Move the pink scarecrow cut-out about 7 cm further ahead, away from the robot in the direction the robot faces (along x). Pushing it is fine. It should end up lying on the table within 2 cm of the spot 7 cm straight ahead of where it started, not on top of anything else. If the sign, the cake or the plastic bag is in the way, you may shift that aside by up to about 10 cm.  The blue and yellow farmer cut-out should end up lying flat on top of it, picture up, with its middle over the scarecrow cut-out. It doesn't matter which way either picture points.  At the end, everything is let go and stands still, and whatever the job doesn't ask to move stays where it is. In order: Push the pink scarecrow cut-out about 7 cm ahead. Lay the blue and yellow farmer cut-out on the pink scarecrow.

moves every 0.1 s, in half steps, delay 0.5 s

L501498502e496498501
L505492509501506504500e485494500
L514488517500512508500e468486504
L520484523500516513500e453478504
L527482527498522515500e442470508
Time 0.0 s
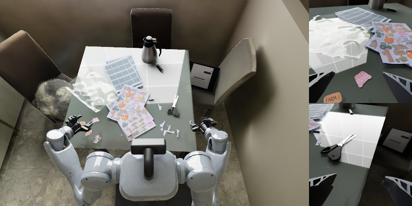C560 R576775378475560576596503529080e571759257 L403773379531558575592501461079e426761269

L536484528497526518500e432460511
L542488527495528518500e424450513
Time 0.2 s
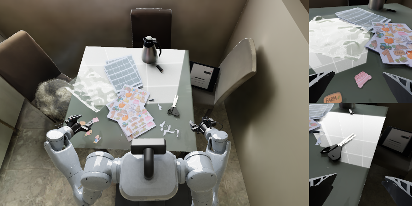C560 R576775378475560576596503529079e571759257 L403773380531558575592501461079e425760269

L548496520491532519500e419438517
L548508514488534523500e419428523
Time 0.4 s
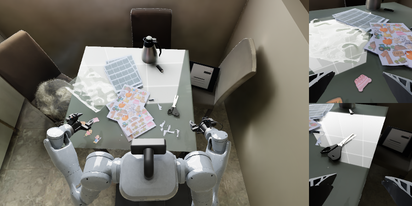C560 R576775378475560576596503529079e571759257 L405770382533559574589506455079e420758270

L548520506486532523500e422418526
L544530494482532522500e427408529
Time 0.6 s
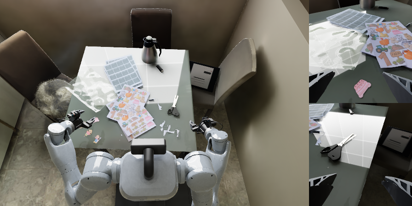C560 R576775378475560576596503529079e571759257 L408768385536560571586509449079e415755270

L534540483478530524500e434398535
L521548473476526524500e443392539
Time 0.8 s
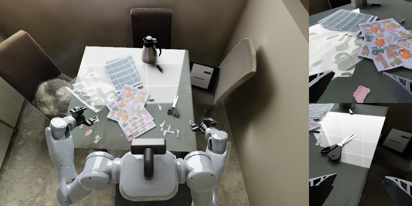C560 R576775378475560576596503529079e571759257 L412767387539564566579514440079e407749272

L509556462472524525500e454390542
L491558452471520528500e466388544
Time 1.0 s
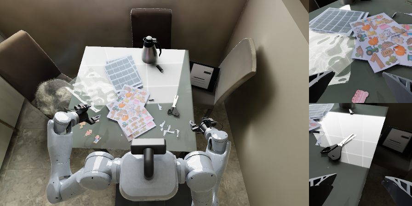C560 R576775378475560576596503529079e571759257 L418768389541571557568518429079e397739275

L476554449473516527500e476388543
L462550445473512527500e488390543
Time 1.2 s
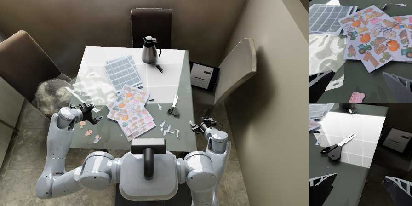C560 R576775378475560576596503529079e571759257 L422770388541576550561518423079e392732278

L449544443473508527500e497396545
L444532448477504526500e506402544
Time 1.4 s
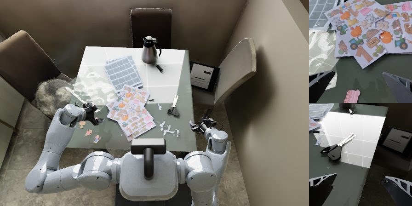C560 R576775378475560576596503529079e571759257 L424776385537585536550515414079e385718283

L427524447477500528500e512408538
L429514455481500525500e517422534
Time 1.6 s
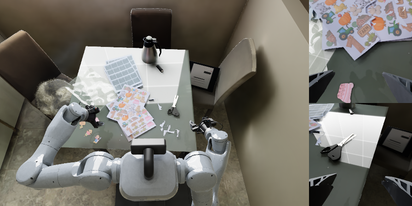C560 R576775378475560576596503529079e571759257 L423780381532590529545512411079e383709286

L441508464486500521500e518436530
L449504470489498518500e518450524
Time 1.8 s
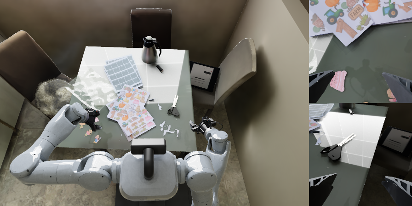C560 R576775378475560576596503529079e571759257 L419784376525595519540508409079e382698291

L461502477492498513500e514464517
L474502485496500508500e509480510
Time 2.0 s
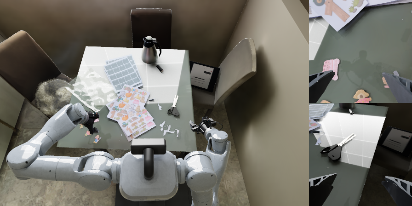C560 R576775378475560576596503529079e571759257 L413787371516598511539504408079e383688295

L489502493e503492503
hold
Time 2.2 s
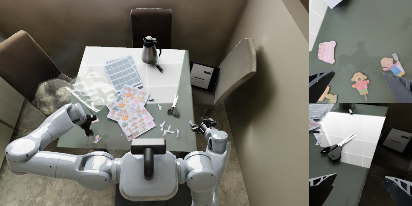C560 R576775378475560576596503529079e571759257 L406788367508600505539502408079e384681298

hold
hold
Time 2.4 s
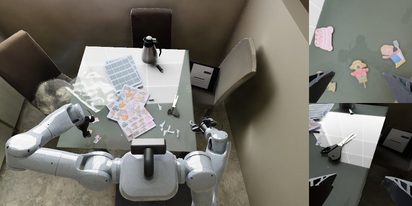C560 R576775378475560576596503529079e571759257 L402788364502600502540501408079e386676301

hold
L502504499500500500460
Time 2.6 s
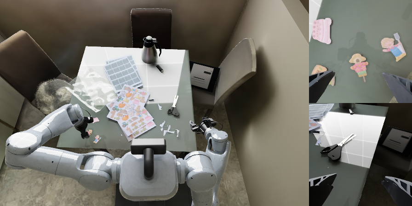C560 R576775378475560576596503529079e571759257 L400789363500600501540500408079e387674301

L502510499498500501460
L504518499498500501460
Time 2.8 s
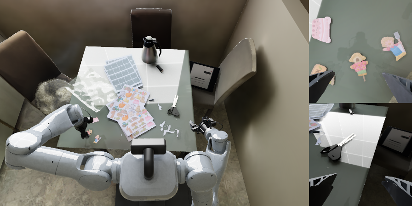C560 R576775378475560576596503529079e571759257 L400789363500600500540500408079e387674301

L504520501500498500463
L504522499500498500475
L503520501500500500490
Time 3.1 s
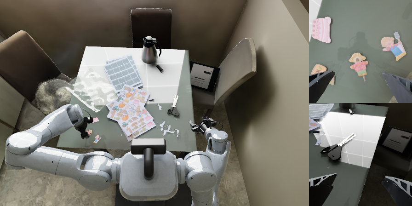C560 R576775378475560576596503529079e571759257 L400789363500600501540501408072e387674301

L500516500
L498510501
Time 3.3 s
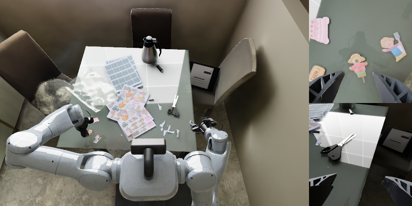C560 R576775378475560576596503529079e571759257 L400790362500600500539500408040e387675302

L499508503
L499506503
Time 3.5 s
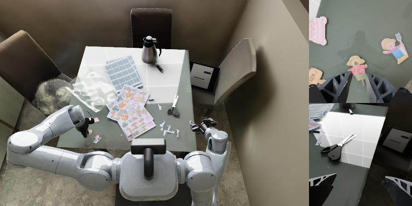C560 R576775378475560576596503529079e571759257 L401793362500600500540500408010e386677303

L501504516
L503506530
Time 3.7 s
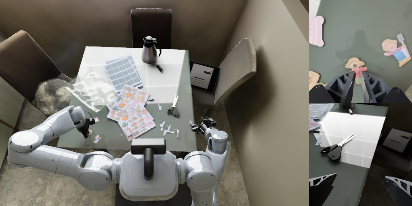C560 R576775378475560576596503529079e571759257 L401794362500600500540500408008e386678304

L506506544
L505506551
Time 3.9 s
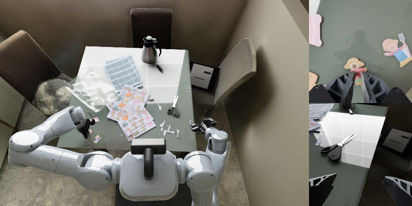C560 R576775378475560576596503529079e571759257 L401795362500600500540500408008e386678304

L504504553
L504504551
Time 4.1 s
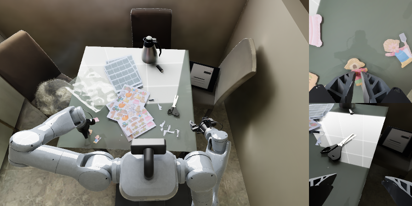C560 R576775378475560576596503529079e571759257 L401795363500600500540500408008e386678305

L502502541
L501498531
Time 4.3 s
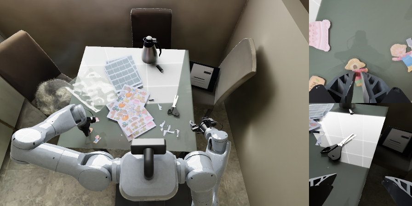C560 R576775378475560576596503529079e571759257 L401795367500600500540500408008e387679308

L501486516
L500476506
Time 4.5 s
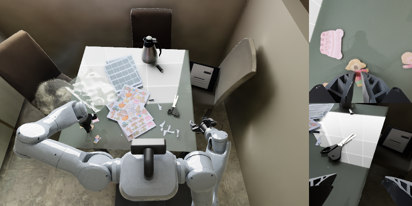C560 R576775378475560576596503529079e571759257 L402795372500600500540500408008e389678313

L499482503
L499494498
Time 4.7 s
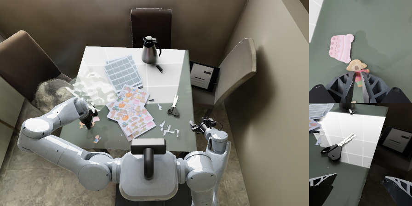C560 R576775378475560576596503529079e571759257 L403795379500600500540500408008e392678319

L499500496
hold
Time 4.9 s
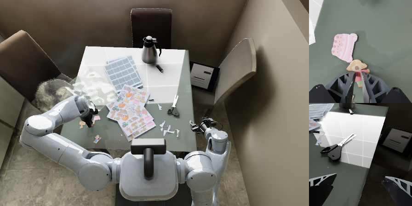C560 R576775378475560576596503529079e571759257 L403795380500600500540500408008e393678320

hold
L502496487500494500527
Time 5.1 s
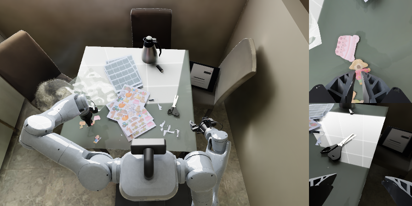C560 R576775378475560576596503529079e571759257 L403792381500600500539500408008e393677320

L507490475500488500527
L518482450499476498516
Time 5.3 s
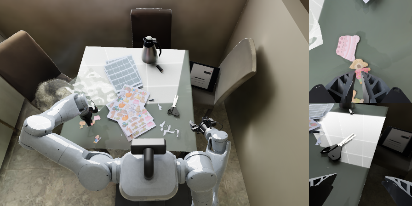C560 R576775378475560576596503529079e571759257 L403792381500600500539500408008e393677320

L527476431501464497500
L534484416501460497500
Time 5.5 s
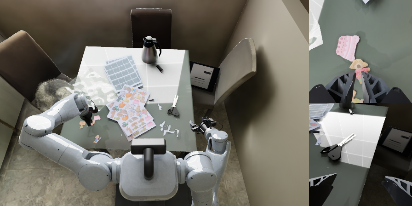C560 R576775378475560576596503529079e571759257 L403792381500600500539500408008e392677319

L539494410501458497500
L540500414501458497500e481528414
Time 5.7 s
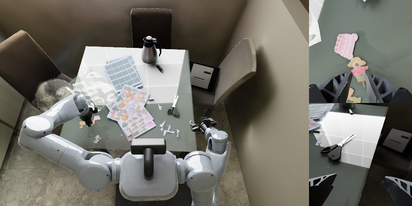C560 R576775378475560576596503529079e571759257 L403792379499600500542500409026e391677317

L544500421503460497500e500474448
L516498438501472502500
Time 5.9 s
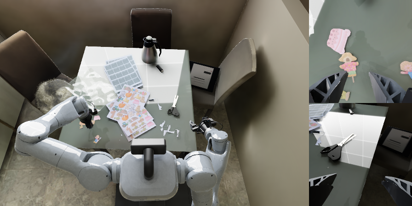C560 R576775378475560576596503529079e571759257 L405789371499600499556500417034e387679308

L508498460500484500500
L503498484500494500500
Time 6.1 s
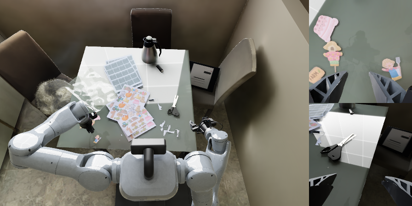C560 R576775378475560576596503529079e571759257 L407789361498600499569500427035e384683298

L501500496e504484505
Le504488507
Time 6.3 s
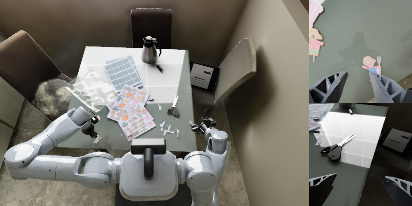C560 R576775378475560576596503529079e571759257 L412789355501600500577499436035e383685293

hold
hold
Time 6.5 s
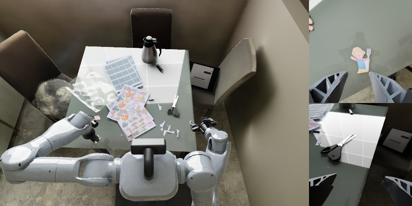C560 R576775378475560576596503529079e571759257 L413789349500600500582500443035e383681290

hold
hold
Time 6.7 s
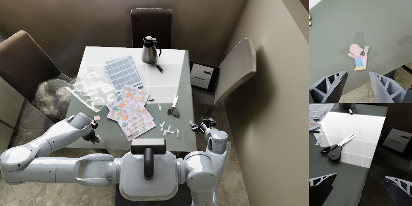C560 R576775378475560576596503529079e571759257 L413789347500600500583499445035e384679289

hold
hold
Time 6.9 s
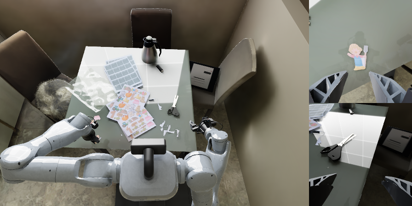C560 R576775378475560576596503529079e571759257 L414789347500600499583499444035e384678290

hold
L505514503
L511528507
L510528505
L508522504e500508519
L503516501e503488522
L499512496
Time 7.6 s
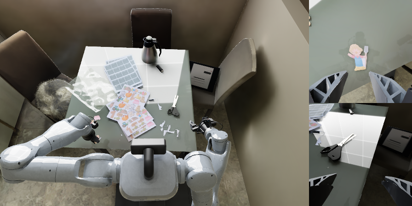C560 R576775378475560576596503529079e571759257 L414789348500600500583500444035e384679290

L499508498
L500506500
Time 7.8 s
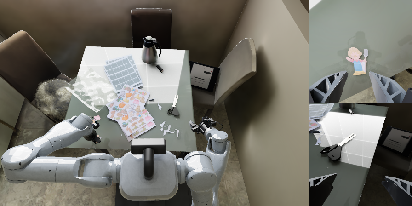C560 R576775378475560576596503529079e571759257 L415793349500600500583500444035e383683291

L500504500e505482515
Le507478515
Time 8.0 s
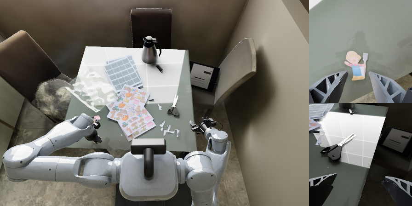C560 R576775378475560576596503529079e571759257 L415794349501600500583500445035e383684292

L496502499
hold
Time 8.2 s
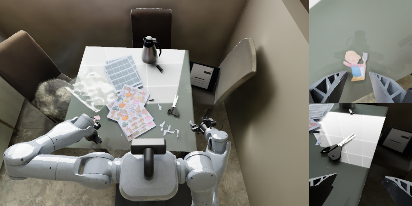C560 R576775378475560576596503529079e571759257 L415795349500600500583500444035e383684293

hold
hold
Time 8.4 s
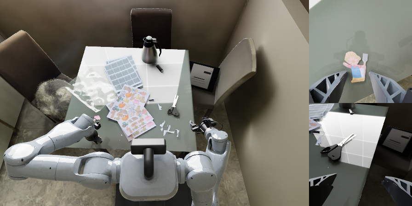C560 R576775378475560576596503529079e571759257 L416795349501600500583499444035e383683294

hold
hold
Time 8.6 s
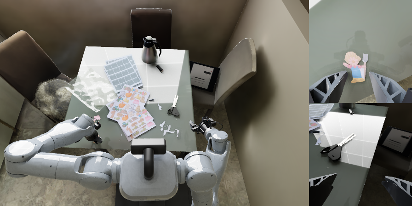C560 R576775378475560576596503529079e571759257 L415796349500600500583500444035e384681295

hold
L499502498
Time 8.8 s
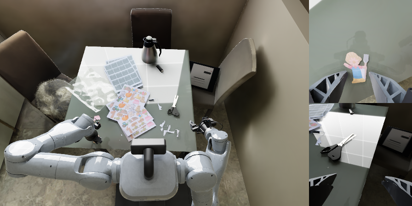C560 R576775378475560576596503529079e571759257 L415796349500600500583500444035e384682295

L499502498500500500476e506482513
L499502498500500500476e506482513
L501502496500500500486
L503502497500500500489
L503502497500500500489
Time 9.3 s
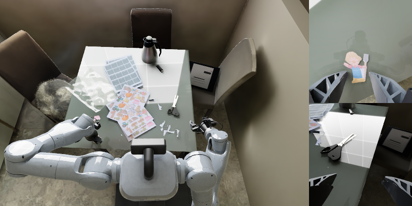C560 R576775378475560576596503529079e571759257 L415796349500600500583500444035e384681296

L503502497500500500489
L503502497
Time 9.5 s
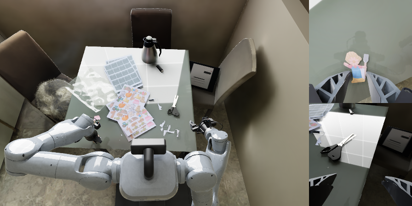C560 R576775378475560576596503529079e571759257 L415796349500600500583500444024e384680297

L503502497
hold
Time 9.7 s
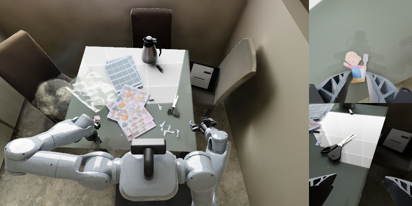C560 R576775378475560576596503529079e571759257 L415796349500600500583500444022e384679297

hold
hold
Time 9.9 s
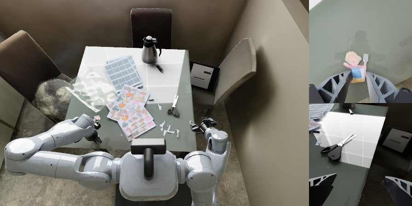C560 R576775378475560576596503529079e571759257 L415796349500600501583501444022e384679297

hold
hold
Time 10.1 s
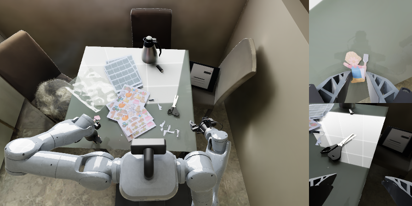C560 R576775378475560576596503529079e571759257 L415796349499600501583501444022e385679297

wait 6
L501484502
L497466505
L487456531e525438526
L480458548e528440537
L460476580
L453492603
L451498603e533490584
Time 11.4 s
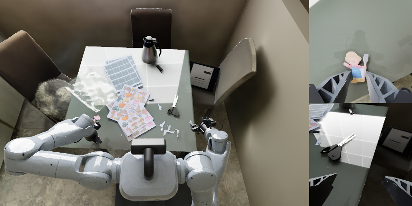C560 R576775378475560576596503529079e571759257 L415794349500600499583499445022e385677297

L457500595e542482587
L470520564
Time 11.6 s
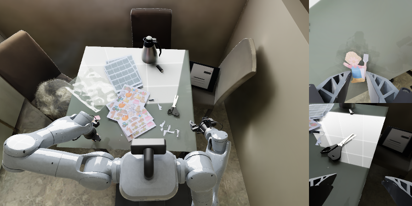C560 R576775378475560576596503529079e571759257 L413789353500600499583499445022e388671301

L484538536
L497536516
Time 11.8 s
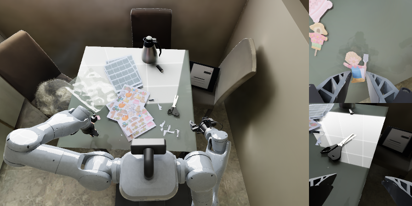C560 R576775378475560576596503529079e571759257 L410788359501600499583499444022e389670305

L501524510
L505510509
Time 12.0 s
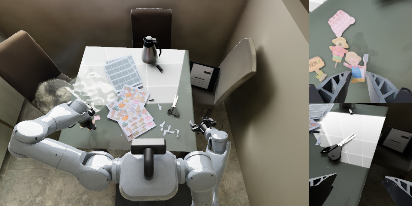C560 R576775378475560576596503529079e571759257 L405788369501600500583499445022e392669312

L504500507e507496510
L503496510
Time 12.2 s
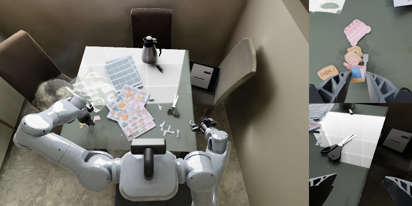C560 R576775378475560576596503529079e571759257 L402790375500600500583500445022e395670318

L500498506
L502498508
